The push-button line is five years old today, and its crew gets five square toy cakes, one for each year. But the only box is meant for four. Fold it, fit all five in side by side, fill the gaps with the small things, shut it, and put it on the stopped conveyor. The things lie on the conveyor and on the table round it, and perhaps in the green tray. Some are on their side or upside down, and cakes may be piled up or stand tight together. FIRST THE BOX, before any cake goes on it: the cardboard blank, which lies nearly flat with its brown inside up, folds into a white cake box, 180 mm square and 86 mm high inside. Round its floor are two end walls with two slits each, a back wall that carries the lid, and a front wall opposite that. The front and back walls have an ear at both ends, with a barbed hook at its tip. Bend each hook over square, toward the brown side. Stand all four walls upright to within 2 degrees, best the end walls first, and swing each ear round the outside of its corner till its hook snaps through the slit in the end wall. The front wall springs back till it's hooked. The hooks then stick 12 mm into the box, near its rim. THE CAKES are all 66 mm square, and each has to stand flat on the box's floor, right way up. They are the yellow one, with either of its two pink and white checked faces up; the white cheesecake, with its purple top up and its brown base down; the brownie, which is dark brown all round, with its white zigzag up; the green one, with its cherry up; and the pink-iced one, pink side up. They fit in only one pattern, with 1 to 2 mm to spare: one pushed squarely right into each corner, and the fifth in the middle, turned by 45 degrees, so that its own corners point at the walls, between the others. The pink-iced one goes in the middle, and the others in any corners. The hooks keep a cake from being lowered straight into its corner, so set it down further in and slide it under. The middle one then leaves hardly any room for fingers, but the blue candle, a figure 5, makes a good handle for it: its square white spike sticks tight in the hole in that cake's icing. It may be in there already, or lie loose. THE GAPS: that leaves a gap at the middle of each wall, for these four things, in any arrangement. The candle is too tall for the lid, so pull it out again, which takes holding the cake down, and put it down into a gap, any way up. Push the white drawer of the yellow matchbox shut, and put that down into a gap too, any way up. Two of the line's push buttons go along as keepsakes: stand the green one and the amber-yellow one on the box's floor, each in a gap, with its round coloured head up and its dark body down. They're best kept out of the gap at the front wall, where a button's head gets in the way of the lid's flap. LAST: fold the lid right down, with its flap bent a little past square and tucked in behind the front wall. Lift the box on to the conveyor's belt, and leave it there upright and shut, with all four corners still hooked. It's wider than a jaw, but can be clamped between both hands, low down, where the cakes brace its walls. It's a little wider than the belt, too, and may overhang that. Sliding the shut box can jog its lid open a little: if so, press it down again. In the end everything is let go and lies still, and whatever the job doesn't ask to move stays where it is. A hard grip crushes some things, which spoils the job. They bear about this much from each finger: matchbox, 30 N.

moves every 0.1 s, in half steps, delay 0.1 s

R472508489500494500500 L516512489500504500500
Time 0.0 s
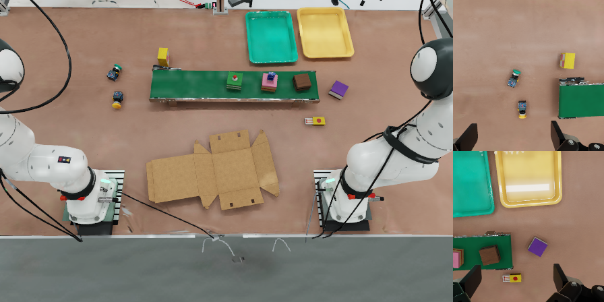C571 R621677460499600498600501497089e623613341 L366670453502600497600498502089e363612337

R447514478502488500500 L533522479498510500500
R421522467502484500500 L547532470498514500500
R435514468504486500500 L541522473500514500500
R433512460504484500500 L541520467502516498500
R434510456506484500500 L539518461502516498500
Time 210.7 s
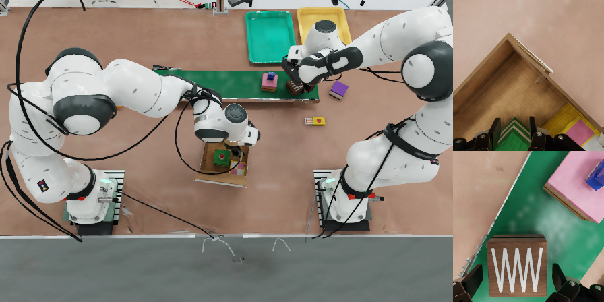C571 R578760423500600499449500586086e618615346 L504772347500600500561501421039e413632335

L498524496
L500518496498500500487
L500514496498498500487
L502512498498498500487
L502510498
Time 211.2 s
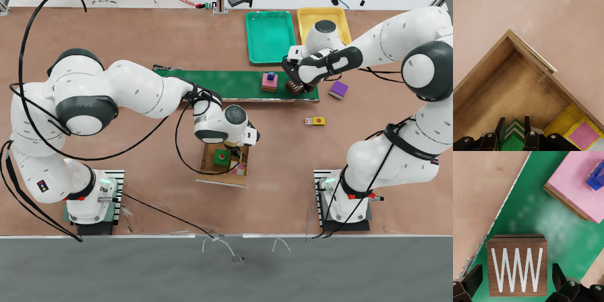C571 R578760423500600499449500586086e618615346 L503774347499600500561501421026e414633335

L502510498
L502508498
L502504498
hold
hold
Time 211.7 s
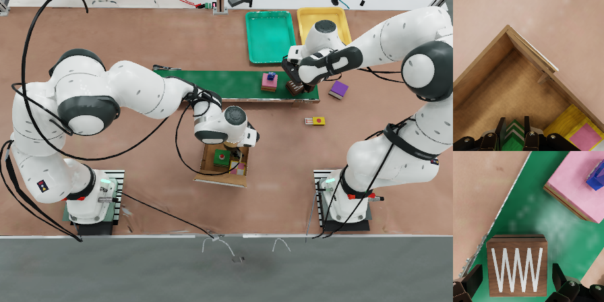C571 R578760423500600499449500586086e618615346 L503776347499600500561500421026e414634335

hold
L492498494
L482500487
L473500481
L465500475
L461496471
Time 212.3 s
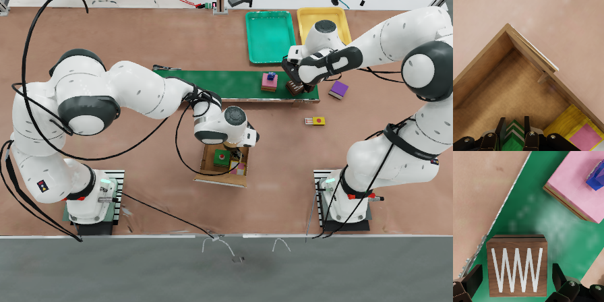C571 R578760423500600499449500586086e618615346 L503776346500600500562500421026e414634335

L457490468
L453486466
L449480468
L445478468
L443478470
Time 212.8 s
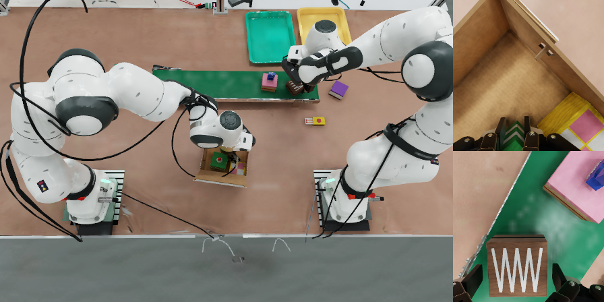C571 R578760423500600499449500586086e618615346 L499778342500600499562499421026e413632334

L445478470
L445478470
L453478476
L461478483
L468480489
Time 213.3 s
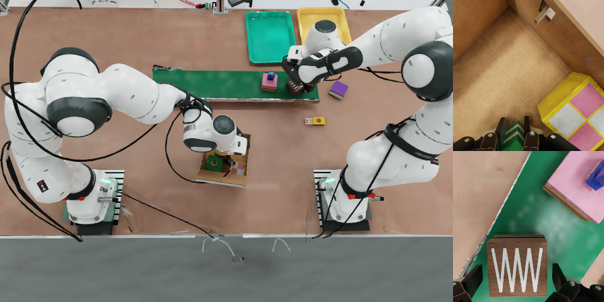C571 R578760423500600499449500586086e618615346 L494778338500600499562499421026e411630333

L474480491
L476480493502502500511
L476480493502502500511
L478482493502502500511
L484484495
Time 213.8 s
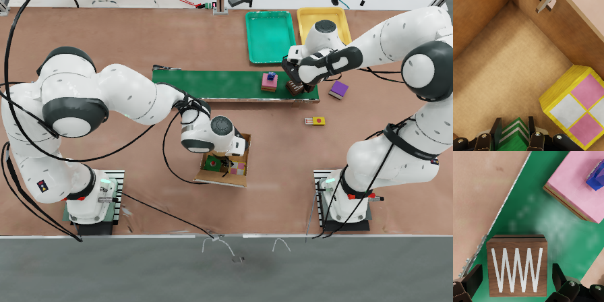C571 R578760423500600499449500586086e618615346 L492776337499600499561500421037e410628332

L492490500
hold
hold
L502506500
L502506500
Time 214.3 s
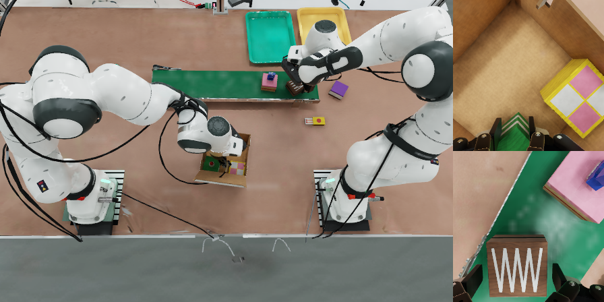C571 R578760423500600499449500586086e618615346 L490774337500600500561500421037e408626331

L502506500
L514506508
L525506517
L537500525
L545492530
L537468523
L530446513
L516422503498502504509
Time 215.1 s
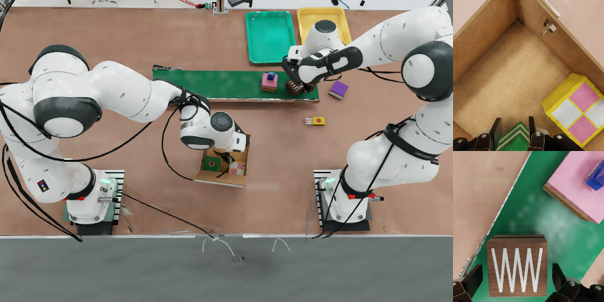C571 R578760423500600499449500586086e618615346 L495770341501600501562501422037e406625330

L504400494496504502509
L488382488498504502532
L477372483498506502524
L475404485498506502523
L476442489498506502509
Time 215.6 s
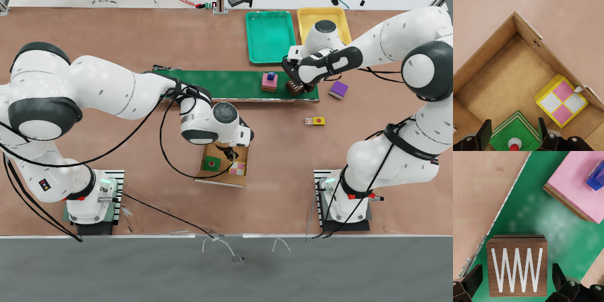C571 R578760423500600499449500586086e618615346 L495752340500600502563501422070e400620327

L482476491496504502500
L488494494494504502500
L494500494494504502500
L500498494494504502500
L502496496494504500500
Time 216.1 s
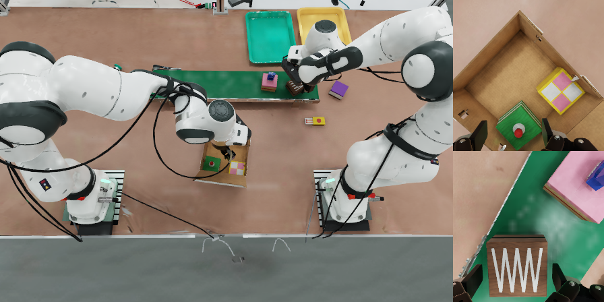C571 R578760423500600499449500586086e618615346 L493750339500600501562501422070e396617324

L502494496
L504494498
L504494500
L504496500
L502496500
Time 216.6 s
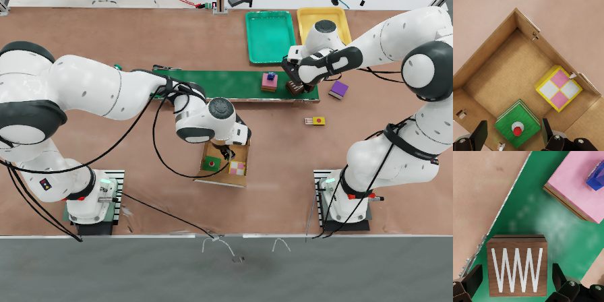C571 R578760423500600499449500586086e618615346 L493750339500600499561500421070e396617324

hold
hold
hold
R500500500500500500465
R500500500500500500465
R500500500500500500467
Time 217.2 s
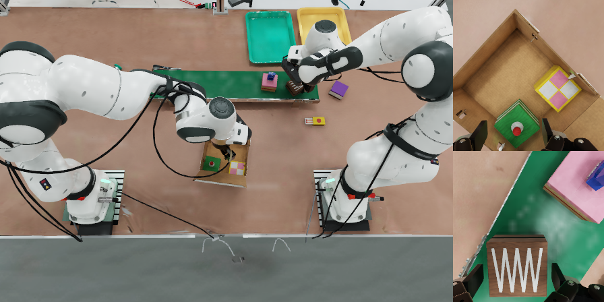C571 R578760423500600499449500586068e618615345 L493749339500600499561499421070e396617324

R500500500500500500484
R500500500500500500485
R500500500500500500485
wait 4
R500480500 L473504515502494500500
R500460500 L447506528502490500500
R502442500 L423510539502484500500
R504442502 L431508534502486500500
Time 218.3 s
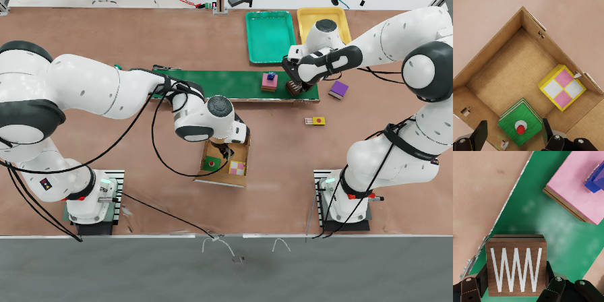C571 R578758423499600498449501586067e618614344 L488750341498600499564500423070e394616324

R498436498502506496490 L427506535502486498500
R492434490502510496490 L427508535502486496500
R486430486502514496490 L419510541504484494500
R488442488502512496490 L435508534504488494500
R481450481504520496490 L431508534504486496500
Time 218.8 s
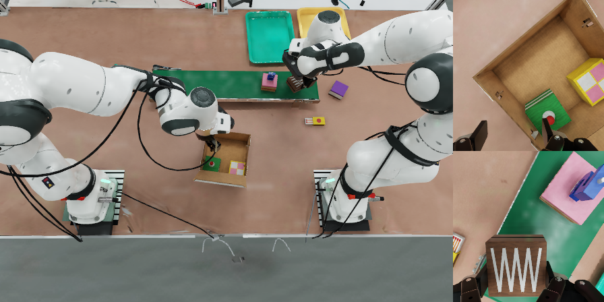C571 R576748421499600498452501588067e616611336 L475752348498600498571500430070e388613321

R473458475504530498490 L427506535504486496500
R463462465502536498490 L421508539504484496500
R471470469502530496490 L435506534504488494500
R473472465502530496490 L433506536504486494495
R471474463504532496490 L429506536504486496495
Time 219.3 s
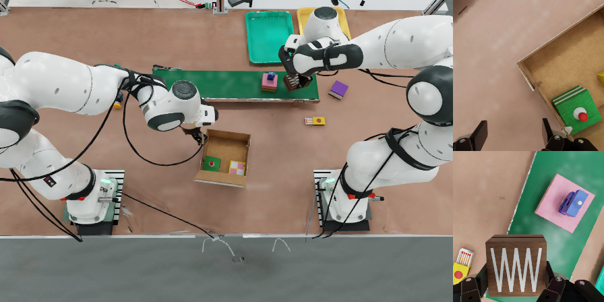C571 R570742417499600497466502594067e614610329 L462753354498600498578500437070e382611319

R467474459504536496490 L421506541504484496495
R477476465504530496490 L437504534504488496500
R475478465504530496490 L435504536504486496500
R475478465504534496490 L431504536504486496500
R469480461504538496490 L423506541504484496500
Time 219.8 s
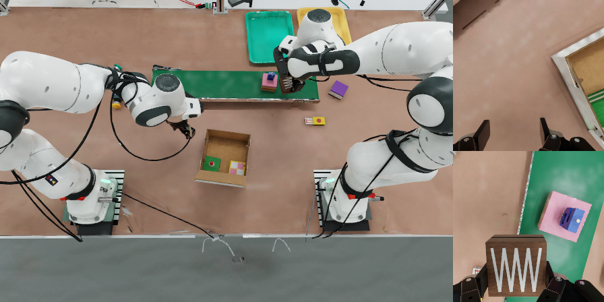C571 R563740411499600497483502598067e613609325 L449755361497600497583501445065e378609316

R475482467504530496490 L437504534506488496500
R475482467504530496490 L435504536506486496500
R473484465504534496490 L431506536506486494500
R469484461504538496490 L423506541504484494500
R477484469504530496490 L437504534504488496500
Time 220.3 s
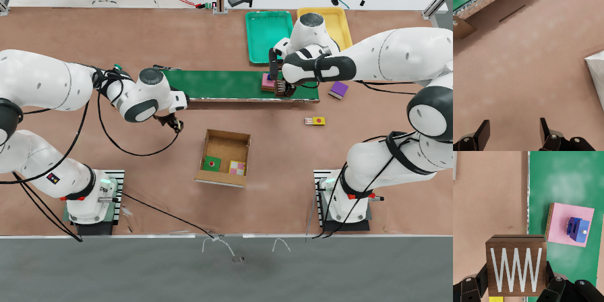C571 R557739405499600497501503600067e611609321 L436757368498600498588500453065e374608315

R475484467506530496490 L433504536506486496500
R473484467506534498490 L433504536506486496500
R469486463506538498490 L423506541506484496500
R477486471506530496490 L437504532504488498500
R477486471506530496490 L435504534504488498500
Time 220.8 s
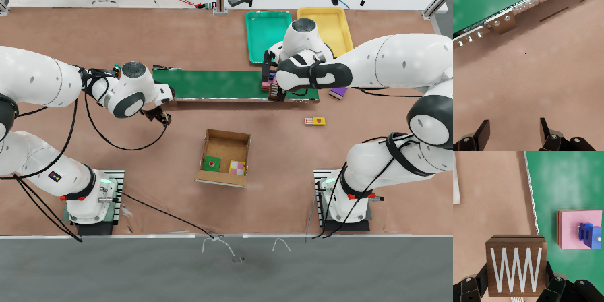C571 R550738399499600497518503598067e610609319 L422758374498600497593500462065e371608315

R475486469504534496490 L433504538506486498500
R469488465504538498490 L422504543506484496500
R475488471504530498490 L437504536506488498500
R473488471506530496490 L433504536506488498500
R473486469506534496490 L431504538506488498500
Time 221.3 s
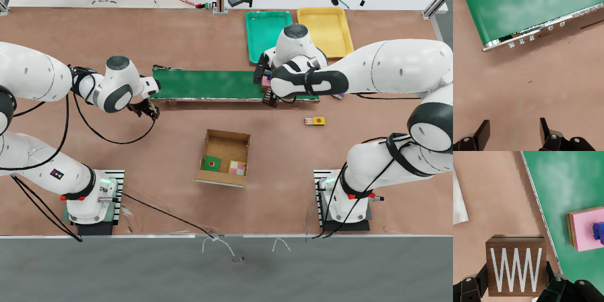C571 R544738394499600497534503594067e609609317 L410760381499600497596500472065e369608316

R467488465506538496490 L420506543506486498500
R475486473506530498490 L435504536506490500500
R473486473506530498490 L433506536506488500500
R471486473506534498490 L431508538506488500500
R467488469506538498490 L418512545506486502500
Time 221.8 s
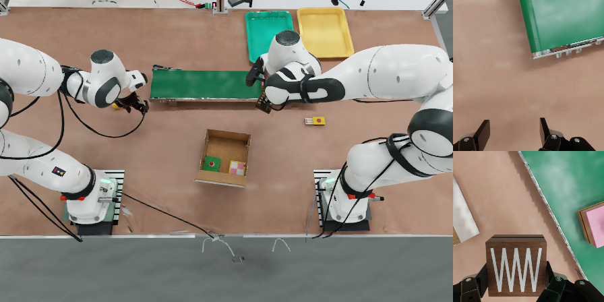C571 R538739387499600497550503586067e608609315 L398760387501600497598499482065e367608318

R473486477506530498490 L433512538506490502500
R469486477506530498490 L429516540506490502500
R465486477506534498490 L427520541504490504500
R457486472506538498490 L416524547504488504500
R463486481506530500490 L431524542504492504500
